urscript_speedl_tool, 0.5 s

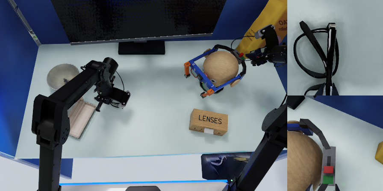R 422 658 529, -42 71 57, 85 8 52, 26. L -155 839 413, 0 100 1, -35 1 -94, 8. Camera 864, 0 89 46, 100 0 0

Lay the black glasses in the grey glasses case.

speedl(in_tool([0.000, 0.000, 0.000, 0.00, 0.00, 0.00]), a=5) # right
rq_move(179) # right
speedl(in_tool([-0.015, 0.057, -0.057, 0.03, 0.02, -1.04]), a=5) # left
rq_move(255) # left
